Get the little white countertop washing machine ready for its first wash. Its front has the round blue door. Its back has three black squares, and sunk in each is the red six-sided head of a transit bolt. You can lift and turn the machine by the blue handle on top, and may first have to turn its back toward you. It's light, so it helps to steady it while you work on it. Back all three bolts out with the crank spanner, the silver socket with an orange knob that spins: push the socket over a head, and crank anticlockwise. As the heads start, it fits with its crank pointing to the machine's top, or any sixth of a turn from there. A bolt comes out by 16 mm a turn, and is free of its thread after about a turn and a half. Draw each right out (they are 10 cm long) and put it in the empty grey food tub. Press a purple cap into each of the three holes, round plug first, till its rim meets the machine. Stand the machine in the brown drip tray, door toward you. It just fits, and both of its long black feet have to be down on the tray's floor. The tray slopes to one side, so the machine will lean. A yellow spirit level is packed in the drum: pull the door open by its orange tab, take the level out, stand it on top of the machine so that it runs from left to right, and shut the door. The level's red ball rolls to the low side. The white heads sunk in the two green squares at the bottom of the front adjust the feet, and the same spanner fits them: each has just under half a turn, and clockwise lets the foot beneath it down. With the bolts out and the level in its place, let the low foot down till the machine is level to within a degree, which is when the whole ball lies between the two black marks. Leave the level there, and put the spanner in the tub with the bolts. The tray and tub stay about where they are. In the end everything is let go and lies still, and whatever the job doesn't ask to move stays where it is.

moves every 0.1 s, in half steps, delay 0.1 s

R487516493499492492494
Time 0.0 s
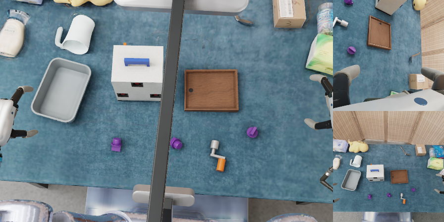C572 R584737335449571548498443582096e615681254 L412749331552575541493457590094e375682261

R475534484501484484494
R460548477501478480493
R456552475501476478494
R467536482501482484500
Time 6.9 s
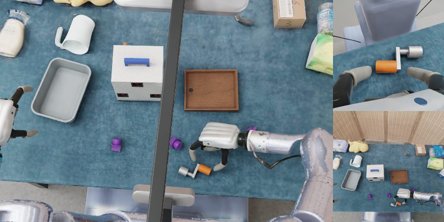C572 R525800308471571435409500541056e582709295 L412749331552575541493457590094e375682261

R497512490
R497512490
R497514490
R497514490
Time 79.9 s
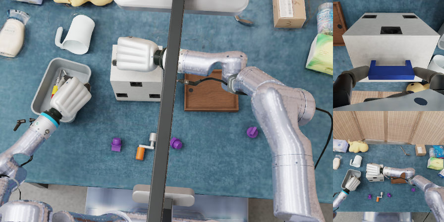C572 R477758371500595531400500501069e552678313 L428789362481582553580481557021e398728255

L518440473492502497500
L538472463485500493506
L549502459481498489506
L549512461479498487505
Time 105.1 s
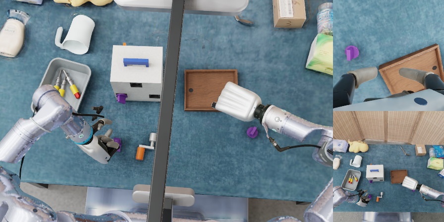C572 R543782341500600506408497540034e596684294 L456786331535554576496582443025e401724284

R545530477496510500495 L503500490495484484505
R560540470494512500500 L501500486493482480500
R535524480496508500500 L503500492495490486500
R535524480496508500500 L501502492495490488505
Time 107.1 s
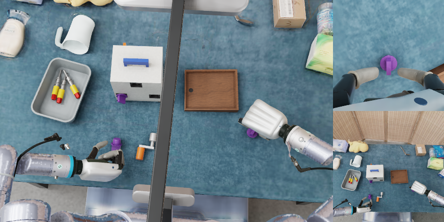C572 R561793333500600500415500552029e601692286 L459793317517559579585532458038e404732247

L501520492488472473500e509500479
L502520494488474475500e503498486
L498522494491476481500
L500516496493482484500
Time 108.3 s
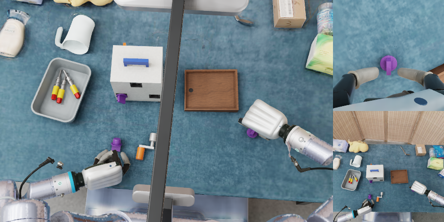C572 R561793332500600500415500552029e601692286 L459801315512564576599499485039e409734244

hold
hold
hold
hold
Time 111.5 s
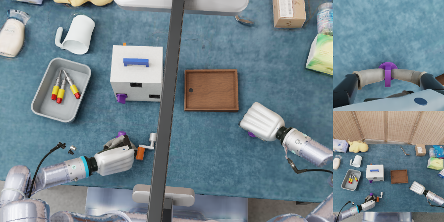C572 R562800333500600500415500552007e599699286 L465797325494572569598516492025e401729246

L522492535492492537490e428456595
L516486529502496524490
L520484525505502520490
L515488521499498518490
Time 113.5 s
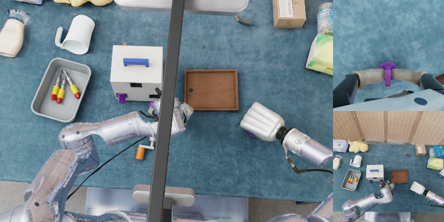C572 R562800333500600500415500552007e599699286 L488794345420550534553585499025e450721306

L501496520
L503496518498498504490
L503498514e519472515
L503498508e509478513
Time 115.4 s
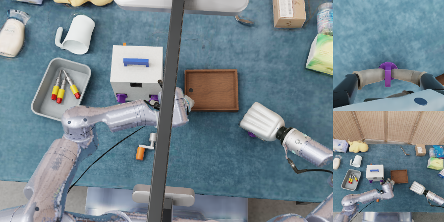C572 R562800333500600500415500552007e599699286 L488793351419548535551586500025e451713312

L501500518
L499500516
L499500512
L498500506e501486508
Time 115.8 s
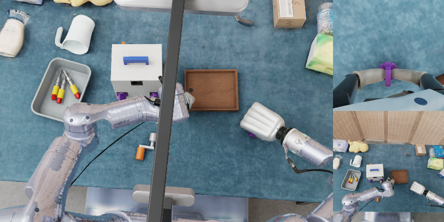C572 R562800333500600500415500552007e599699286 L489793354419548535551586500025e452711313

L498500504e499486508
L498500504
L498500504
L498500504
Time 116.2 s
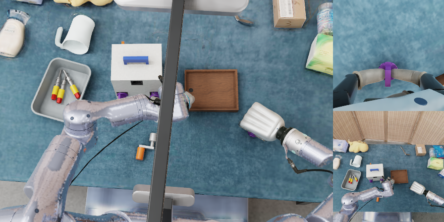C572 R562800333500600500415500552007e599699286 L489793354420548535551586500025e452709313

L498500504
L498500504
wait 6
L500500494
L499500488
L499500482
L499500488
L499500490
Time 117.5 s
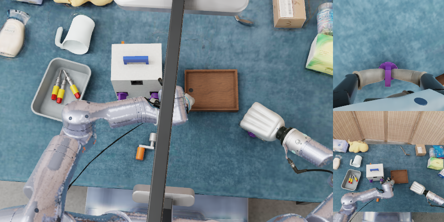C572 R562800333500600500415500552007e599699286 L489793352419548535551586501025e451709314

L499500486e497486508
L499500482e497484510
L501500486
L503500492
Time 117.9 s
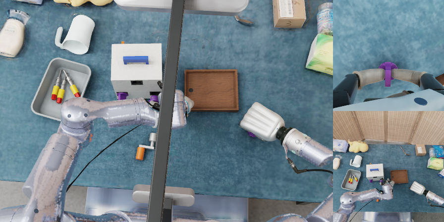C572 R562800333500600500415500552007e599699286 L488793349419548535551586501025e451708314

L502500496
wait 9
L503498510500496498490
L503498522500492498490
L503498522502492498490
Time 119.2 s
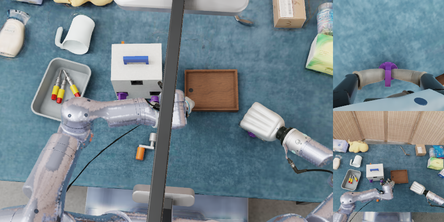C572 R562800333500600500415500552007e599699286 L489793351419548533551586502025e452707314

L503500516
L501500514
L499500514e508486505
L501500514e508484505
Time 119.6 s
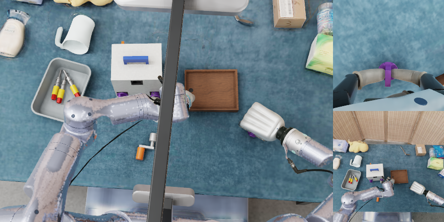C572 R562800333500600500415500552007e599699286 L489793354419549532552585503025e453706315

L499498518
L499498520
L499498516
L499498508
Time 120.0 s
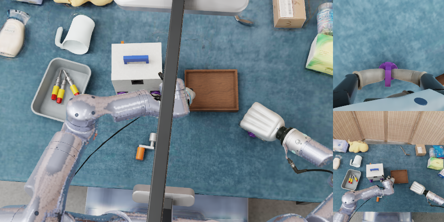C572 R562800333500600500415500552007e599699286 L489793356419549532552585503025e454705315

L498498504
L498500504
L498500504
L498498504
L498498502
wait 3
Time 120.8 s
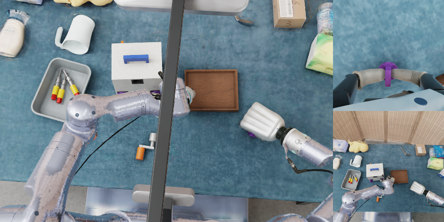C572 R562800333500600500415500552007e599699286 L489793356419549532552585503025e454705315

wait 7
L498500506
L499500510
L502500506
L506500500
L506502498
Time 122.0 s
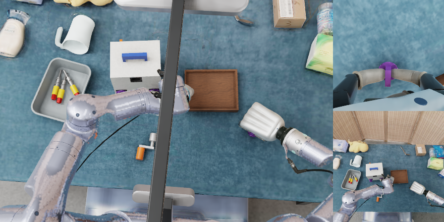C572 R562800333500600500415500552007e599699286 L488792358418548532552586503025e455705315

L506502498
L506502498
L504500498
L504500498
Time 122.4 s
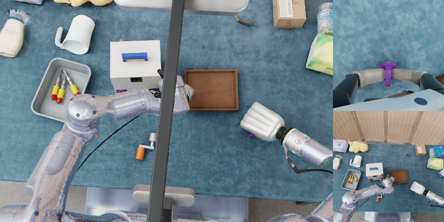C572 R562800333500600500415500552007e599699286 L488793358418548532552586503025e455705315

L504500498
hold
hold
hold
hold
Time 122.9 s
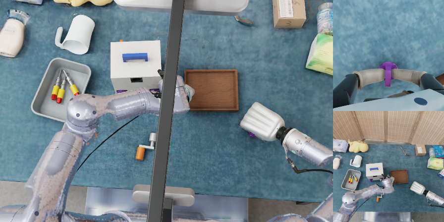C572 R562800333500600500415500552007e599699286 L489793358419548532552585503025e455705315

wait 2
L500500500500500500518
L500500500500500500518
R490476501506496500497 L500500500500500500513
R482454503510494497497 L496502500500500502505
R463458513520492493497 L509490481498500498505
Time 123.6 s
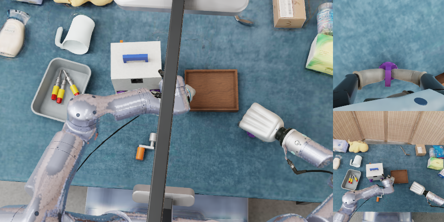C572 R559795332501600503413499550007e600697286 L489792358419548532552585503031e454704315

R447472518527488488497 L521478460498498494505
R433480511527486488497 L516456475499498478514
R433480513527486488497 L502442498498498466514
R431482511527486490497 L487434515497494462519e389472517
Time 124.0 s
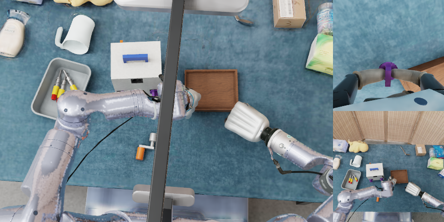C572 R548790336511596526409499540007e600695286 L493785353426560530564577502042e445702317

R433482513529484488497 L489436513495494462514e394478505
R433484511527484488497 L487434519495494462516
R433484511527486488497 L485436521493494460512
R431482511527486490497 L482436527491494460519
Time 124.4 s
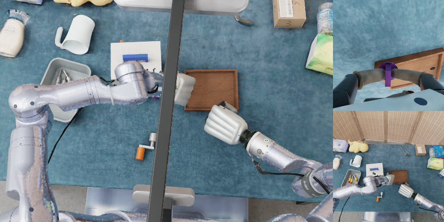C572 R535787339516586549404502529007e598699287 L491771356445580526583556501060e425699317

R431482511527484490497 L478436528491492460515
R458490507516490495497 L485462517494492476508
R456490505516490495497 L481466519494494476511
R445484512527486488497 L476454526494496466511
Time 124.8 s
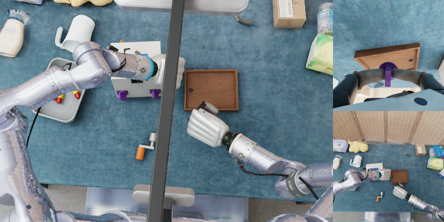C572 R525784341517575564402504521007e595705288 L489761360463590522593538500076e412699312

R429482511529484488497 L456452539491490460511
R431482513529486488497 L454462537489492461508
R435484512527486488497 L451480541487492461505
R435484510527484488497 L451492543487492461500
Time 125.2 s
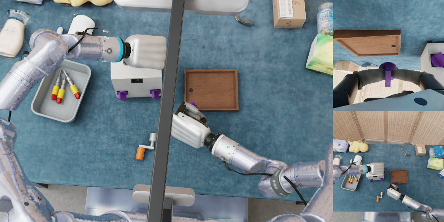C572 R511780343515557581401511511007e590709289 L480753370489598518599511503084e406703307

R458490507518490493497 L468500524490494475500
R456488507518490493497 L490500503493498490500
R445484514527486488497 L502500496
R431482513529484488497
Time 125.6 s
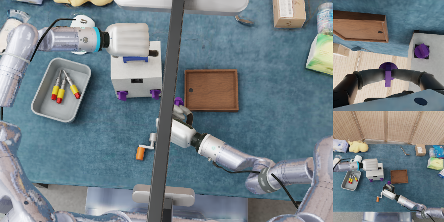C572 R501777346511541590402517505007e584713291 L475752373499599514600500505084e406706306

R431482511529482486497
R431482511529482486497
R437484512529484488497
R458490507518490493497
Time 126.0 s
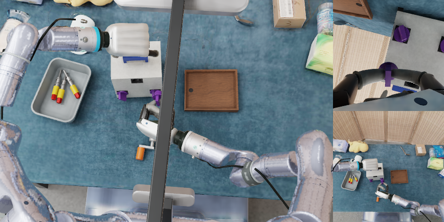C572 R488774348503520598404527498007e577715295 L475752373499599514600500505084e406706306

R466490504514492495497
R466490506516492493497
R466490506516492493497
R472492504512492495497
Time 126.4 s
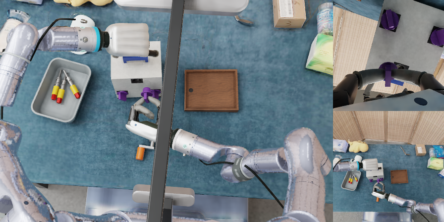C572 R481772349499510600405532496007e572716296 L475752373499599514600500505084e406706306

R482494503508496497497
R488496507506498498497
R489496511
R491496513504498500497
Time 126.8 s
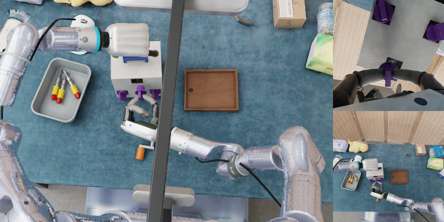C572 R479772351497505600406534495007e569717297 L475752373499599514600500505084e406706306

R491496511504496500497
R491498509506496498497
R491496509506498498497
R492498505
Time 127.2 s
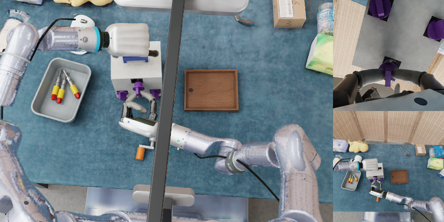C572 R477771353495503600406535495007e567716298 L475752373499599514600500505084e406706306

R496498502
hold
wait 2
L502510500
L502518500
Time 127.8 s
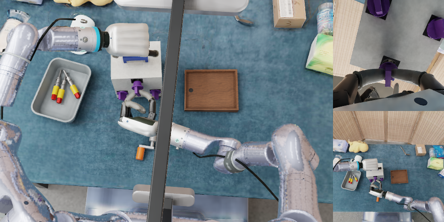C572 R477771353495502600406535495007e566716299 L475753373499599514600500505084e406706306

L502520500502498500500
L500518502
L500516500
L500516500
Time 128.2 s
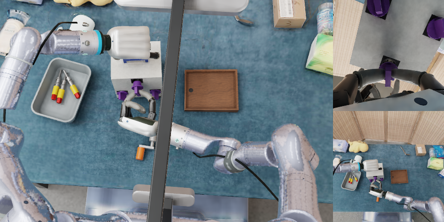C572 R477771353495502600406535495007e566716299 L476756373499599515600500505084e407708305

L498516502
L498516502
L500510500500500500460
L500504500500500500460
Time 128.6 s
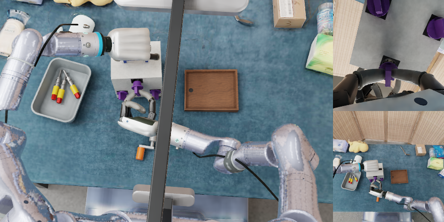C572 R477771353495502600406535495007e566716299 L476759373499599515600500505068e408709305

L498502500500500500460
L500502500500500500460
L500502500500500500460
L500502500500500500460
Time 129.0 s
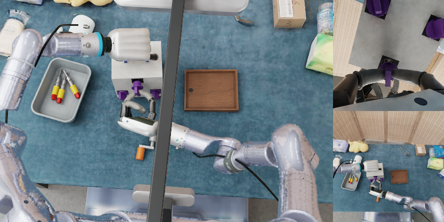C572 R477771353495502600406535495007e566716299 L476759373500599515600500505067e408709305

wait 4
R500500504500502498497
R501500510500504498497
R501502514
R501502514
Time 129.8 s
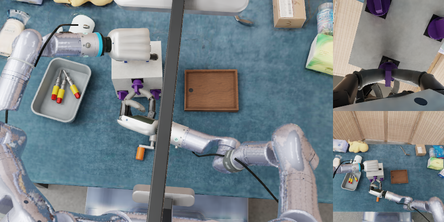C572 R477771355497502600407536496007e566716299 L476759373500599515600500505067e408709305

R499500510
R499500510
R499500512
R501502512
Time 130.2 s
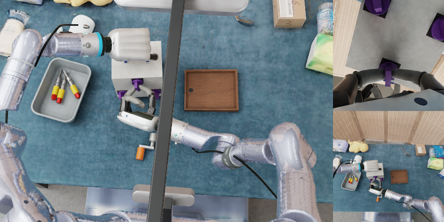C572 R477771358497502600407536496007e565716299 L476759373500599515600499505067e408709305

R500502504
hold
hold
hold
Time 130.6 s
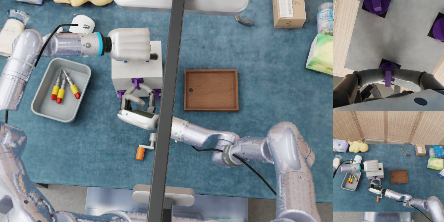C572 R477771358497502600407536496007e564716300 L476759373500599515600499506067e408709305

R500500502498502500518
R500500502498502500518
R500500500500500500509
R500500498500498500505
hold
